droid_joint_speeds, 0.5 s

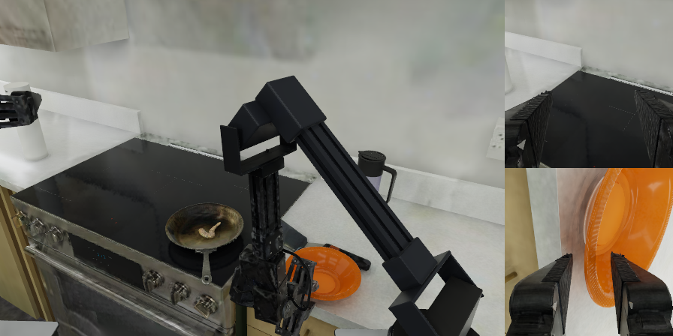R joints 49 50 45 74 -57 -86, 298 -203 33, 71 -40 -58, 53 -25 81, 29. L joints 2 -53 67 2 -14 -1, 306 315 452, 100 6 -4, 6 -100 0, 66. Camera -290 -94 639, 89 3 -46, 3 -100 0

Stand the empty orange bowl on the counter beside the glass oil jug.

[0.00, 0.00, 0.00, 0.00, 0.00, 0.00, 0.55, 0.00, 0.00, 0.00, 0.00, 0.00, 0.00, 0.00]
